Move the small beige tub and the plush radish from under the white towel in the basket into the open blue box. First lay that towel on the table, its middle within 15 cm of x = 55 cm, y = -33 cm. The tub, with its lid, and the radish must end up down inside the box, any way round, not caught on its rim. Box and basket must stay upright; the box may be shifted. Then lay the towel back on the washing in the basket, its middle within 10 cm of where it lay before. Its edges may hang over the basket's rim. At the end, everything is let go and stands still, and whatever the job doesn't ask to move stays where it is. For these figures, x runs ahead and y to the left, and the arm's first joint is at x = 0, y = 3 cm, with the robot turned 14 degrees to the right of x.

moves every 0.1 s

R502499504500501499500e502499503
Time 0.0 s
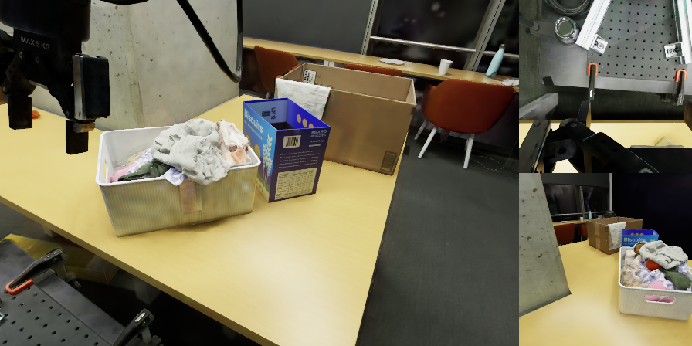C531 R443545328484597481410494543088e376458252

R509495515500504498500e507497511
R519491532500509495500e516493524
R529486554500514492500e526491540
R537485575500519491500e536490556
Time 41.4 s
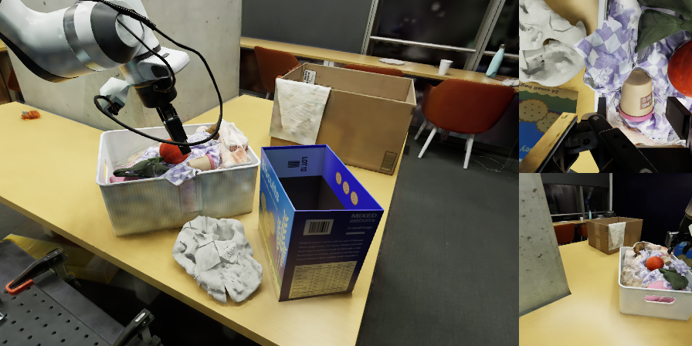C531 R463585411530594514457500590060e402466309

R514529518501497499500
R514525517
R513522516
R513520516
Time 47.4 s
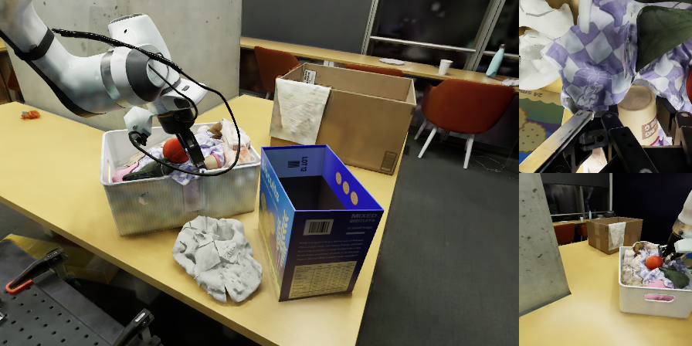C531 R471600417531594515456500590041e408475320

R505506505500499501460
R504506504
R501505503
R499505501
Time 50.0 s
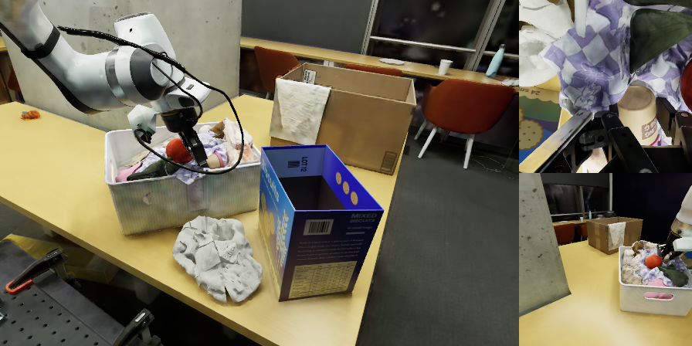C531 R472598418529594514456500590041e409475320

R505421485498504506490
R512410482498505508490
R509430484499503506490
R518441478499504506490
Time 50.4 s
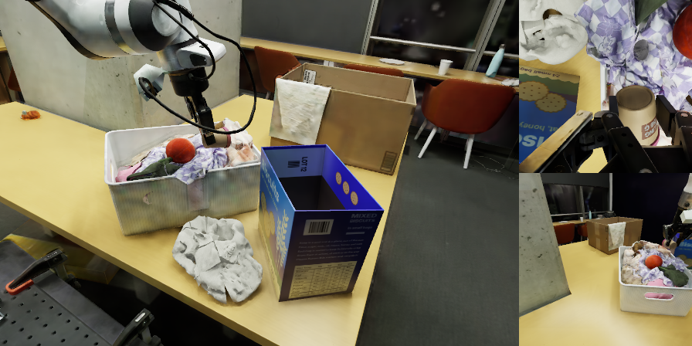C531 R477578415523597511460499592041e408470312

R525450473498505507490
R532461470497505508490
R536466471498504507490
R536472472498504506490
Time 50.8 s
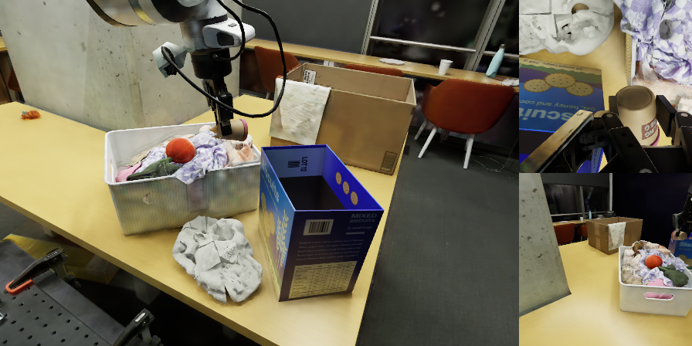C531 R488569406516599507465499594041e411468308

R524479481499503504490
R524484483499503504490
R527488482499503504490
R533489479499503504490
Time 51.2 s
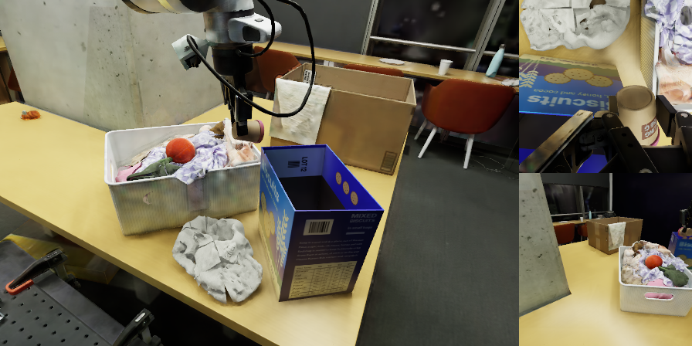C531 R496566400511599505468499595041e415469308

R529489483499503503490
R531489482499503503490
R532489481499503503490
R535489479498503503490
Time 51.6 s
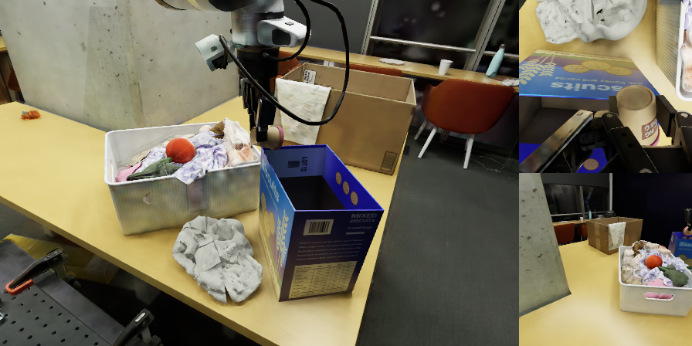C531 R506566393506600503470499596041e419472308

R529489483499503502490
R530489483499503503490
R532489482498503503490
R537488479498503504490
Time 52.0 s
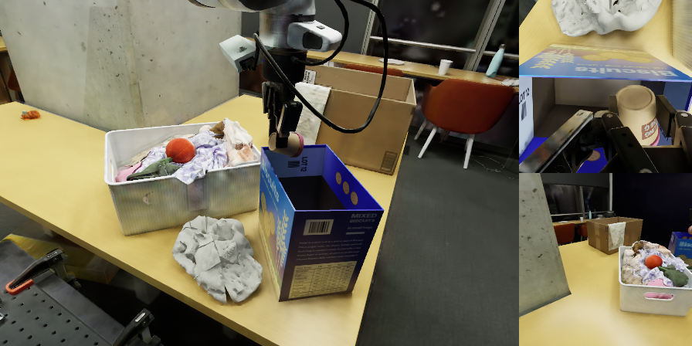C531 R516566387502600502473499596041e425475309

R531489484499503502490
R532489484499503502490
R530489485498503502490
R528488485498503502490
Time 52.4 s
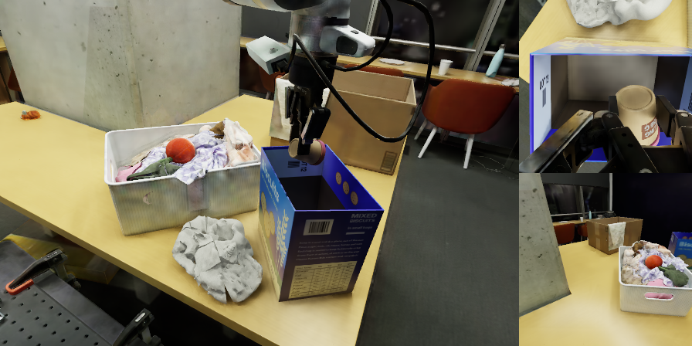C531 R525565381498600500475499597041e431480309

R527488487499503502490
R521489490
R518489492499502500490
R514489494
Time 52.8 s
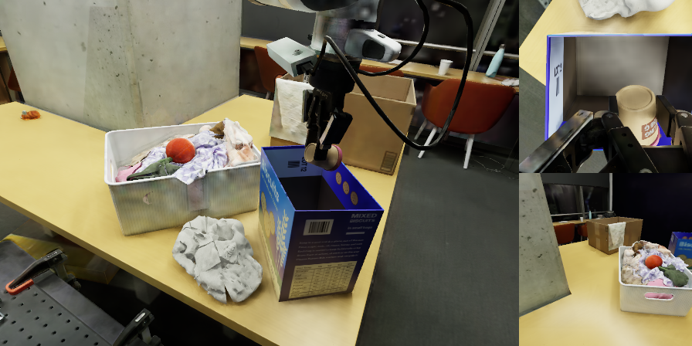C531 R532565377495600500477499597041e436485310

R511488495498502500490
R510488495
R510488495
R510488495
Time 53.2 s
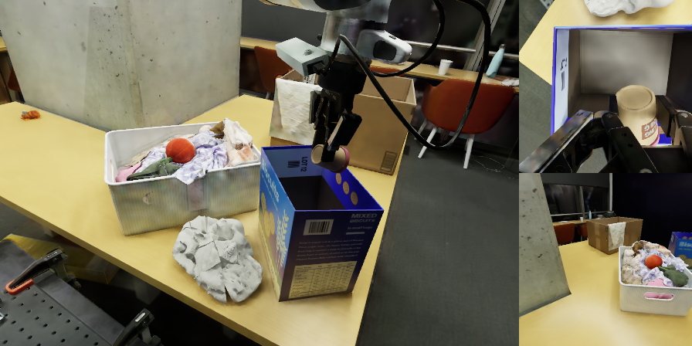C531 R535565376494600499477499597041e438488310

R509488494499502500490
R507488495
R505488496
R503488498
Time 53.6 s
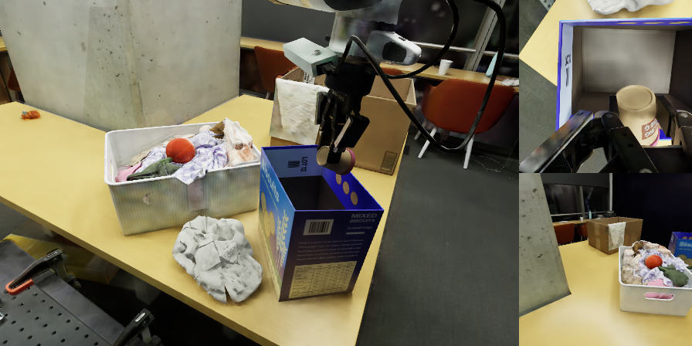C531 R537565374493600500478499598041e440490310

R501488499
R500488499
R499488499
R499490499
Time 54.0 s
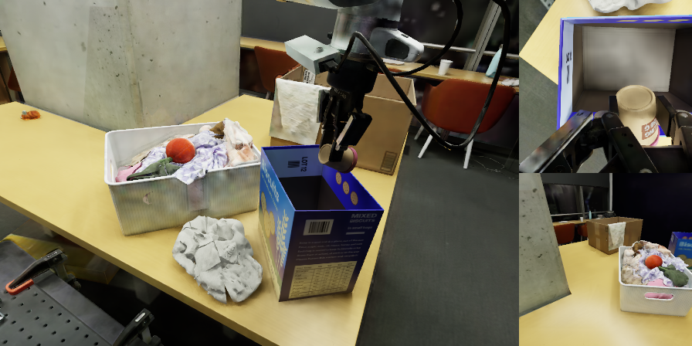C531 R538564374493600500478499598041e440490310

R498493499
R497495499
R496497499
R496498499
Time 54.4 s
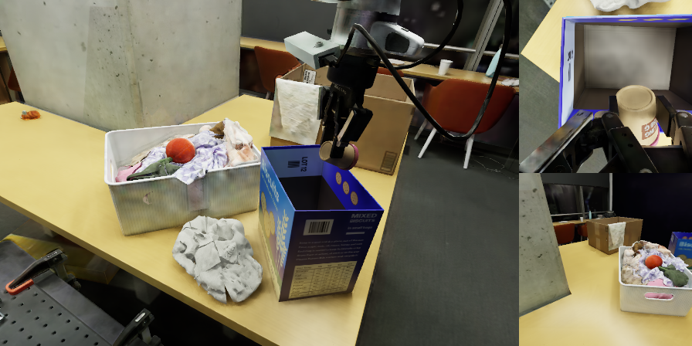C531 R538562375494600499478500598040e440490311

R497499499
R497500498
R498501498
R498501498
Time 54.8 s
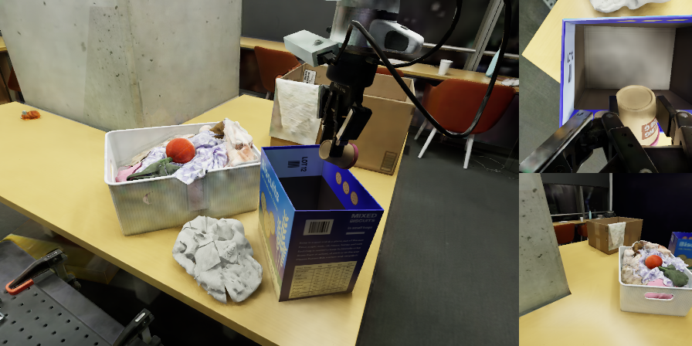C531 R537562374494600499479500598040e440489311

R498501499
hold
hold
hold
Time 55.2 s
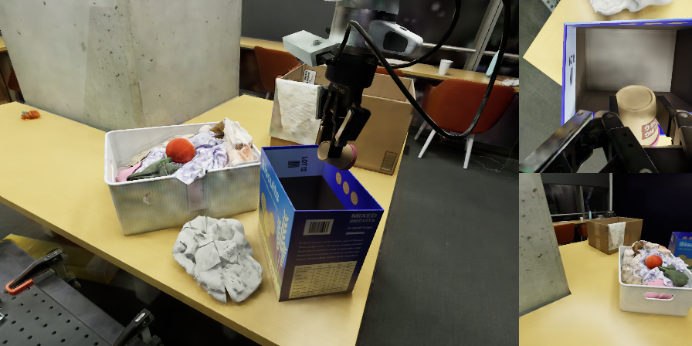C531 R537562374494600498479500598040e439489311

hold
R502501502
R502501502
R502515502
R503529502500500501490
R502542502
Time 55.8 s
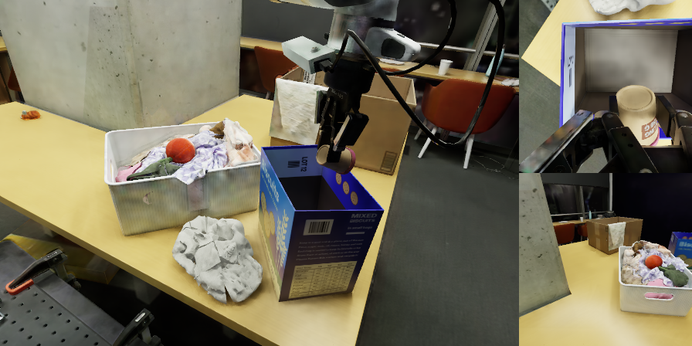C531 R536566374493600498479500598040e439489311

R503550503500499502490
R503551504
R503552505500499502490
R503551505500499503490
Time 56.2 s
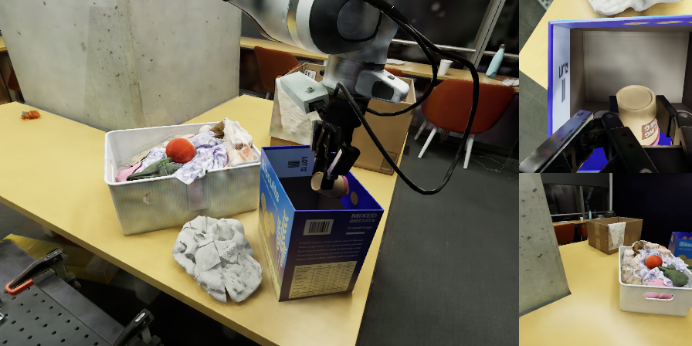C531 R536579373492600497480501598040e441492312

R504549505501498503490
R505550505501498502490
R505551505501498502490
R505550504501498502490
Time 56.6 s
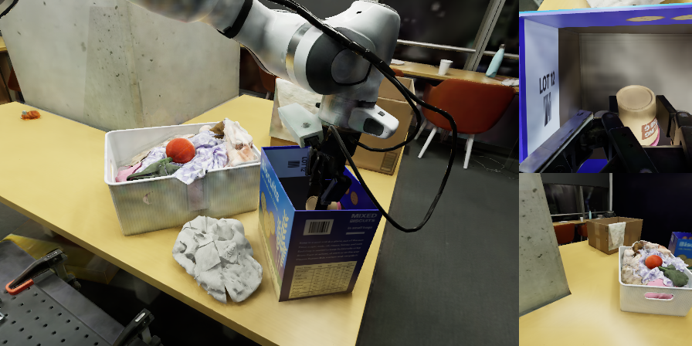C531 R536595374489599496480502598040e444498314

R505549504502498503490
R506545504502498503490
R507540504502498502490
R508526505503498502490
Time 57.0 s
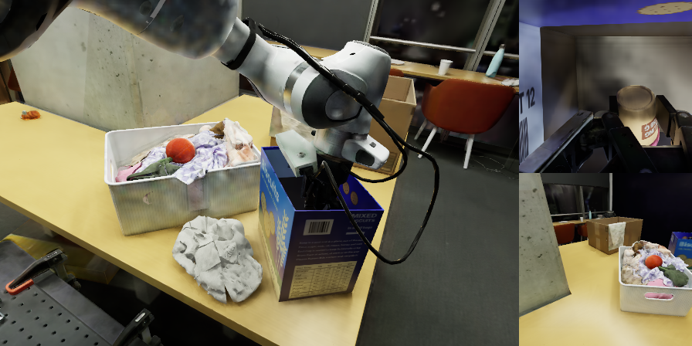C531 R535608373487599495481503598040e446504316

R509521506503498501490
R509518507503497501490
R509518506503497501490
R509516506503497501490
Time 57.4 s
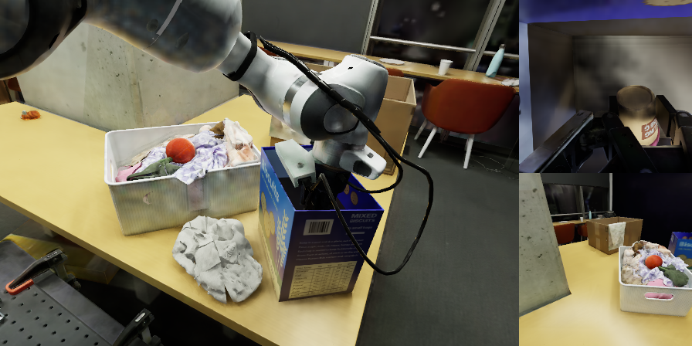C531 R535612373487599494481503598040e447506317

R509516506503497501490
R509515506503497501490
R509515506503497501490
R509515506503497501490
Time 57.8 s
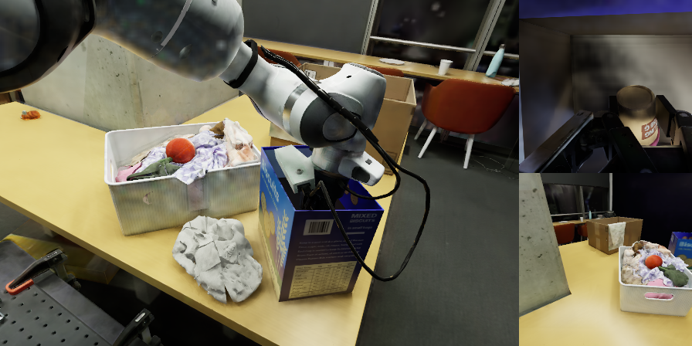C531 R535615373486599494481503598040e447508317

R509515505503497500490
R509513505503497500490
R508510505503497501521
R507507505503497501521
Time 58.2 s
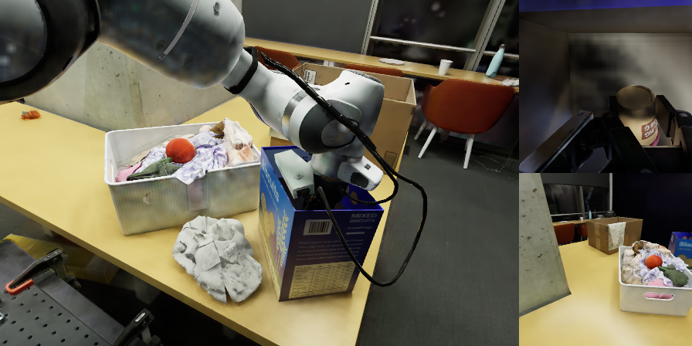C531 R535617373487599494481503598044e448509317

R508505505503497501521
R508505505503497501515
R507506504503497501506
R506506503503498501500
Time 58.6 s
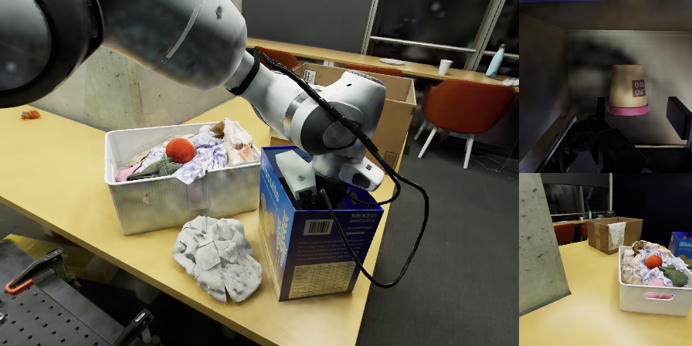C531 R536618374487599496479502598062e448511317

R505504503
R503501503
R501498503
R499497502
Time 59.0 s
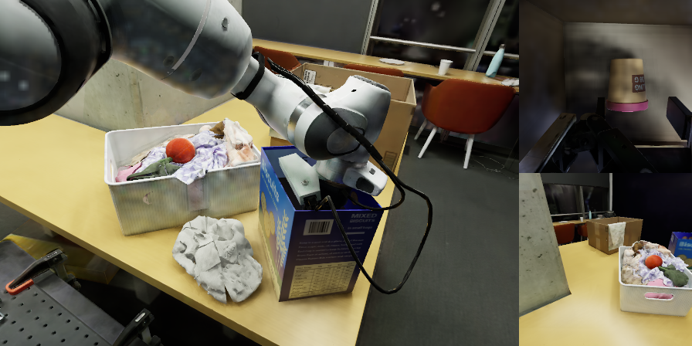C531 R537619375487599498478499598062e450513316

R498497500
R498498498
R498499498
R498499498
R498499498
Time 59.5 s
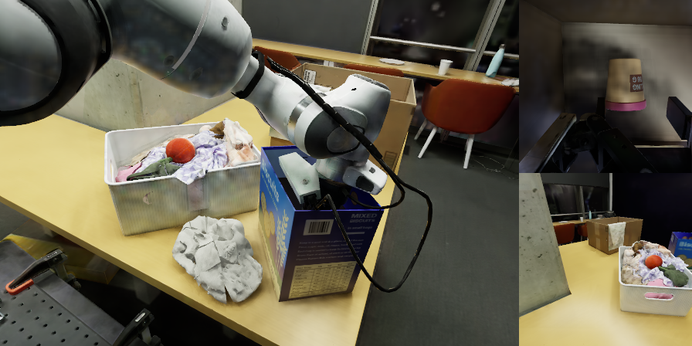C531 R537619375486599498478499598062e450513317

R499499498
R499499498
R499499498
hold
hold
R499499499
R499499499
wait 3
R499483499
R499467499
R499445499
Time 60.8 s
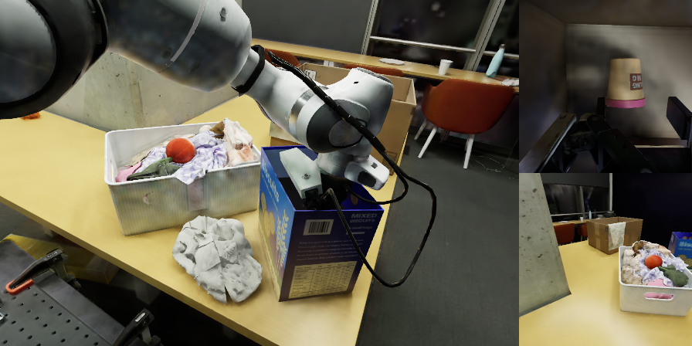C531 R537614375486599497478500598062e449510316

R498430500
R498421500500500498500
R499419499500500496500
R498421499500501495500
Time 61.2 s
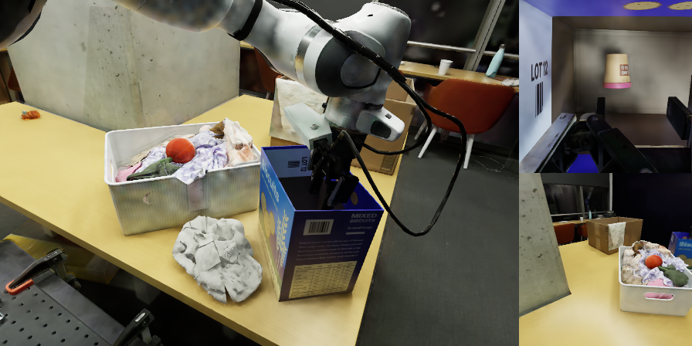C531 R538590376488599499478498597062e445500314

R497425497499501494500
R482438503500497493500
R468449508500492492500
R457471512499489493500
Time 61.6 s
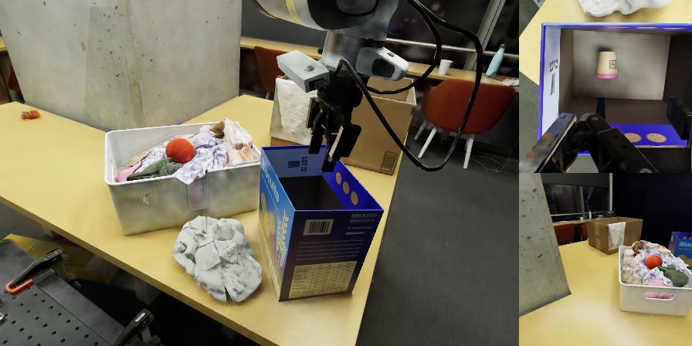C531 R534571377492600501476497597062e439490311

R453488515500486493500
R453501515500485494500
R466506509500487495500
R467506508501487495500
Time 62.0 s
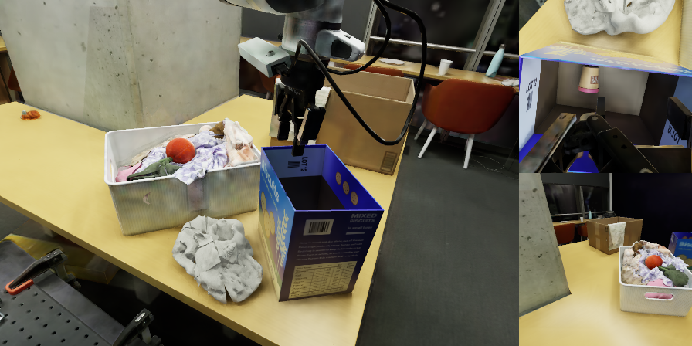C531 R519567384495600501463497593062e429479310

R467504510502486494500
R463502514502485493500
R470500512501487494500
R468499513501487494504
